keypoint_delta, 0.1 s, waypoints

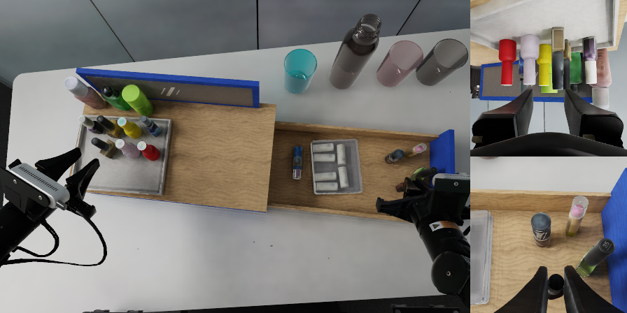R 298 684 90, 7 73 68, 100 -2 -8, 12. L -311 569 124, 43 48 76, -87 0 50, 34. Camera 780, -7 97 22, 100 7 0

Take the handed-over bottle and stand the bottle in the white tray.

R461473511463503488448501506 L539495472511493501513497488
